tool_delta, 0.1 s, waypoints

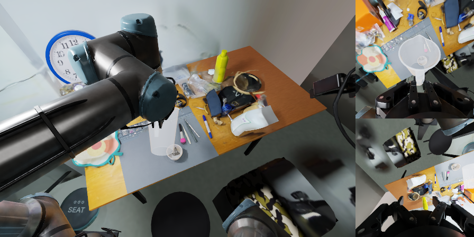R 371 311 291, 3 88 48, -100 2 1, 88. L -79 482 321, 3 98 -19, 99 -6 -12, 20. Camera 750, -1 82 58, 100 2 0

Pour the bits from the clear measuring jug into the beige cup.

L520439517492513503480
